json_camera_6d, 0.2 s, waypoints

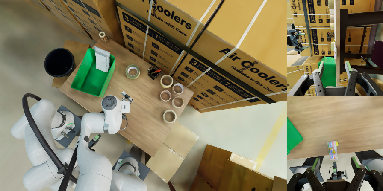R -173 108 1003, -6 22 97, 75 65 -10, 85. L -342 310 1158, 64 -75 14, 0 18 98, 60. Camera 1201, 0 -18 -98
{"right": {"position": [-0.173, 0.108, 1.003], "rotation": [0.656, -0.725, 0.207, 0.752, 0.652, -0.097], "gripper": 0.085}, "left": {"position": [-0.342, 0.310, 1.158], "rotation": [0.765, 0.634, -0.113, -0.002, 0.177, 0.984], "gripper": 0.060}}

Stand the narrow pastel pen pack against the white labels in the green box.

{"right": {"position": [-0.098, 0.103, 0.966], "rotation": [0.630, -0.750, 0.201, 0.775, 0.623, -0.109], "gripper": 0.086}, "left": {"position": [-0.322, 0.287, 1.162], "rotation": [0.761, 0.638, -0.117, -0.003, 0.184, 0.983], "gripper": 0.060}}
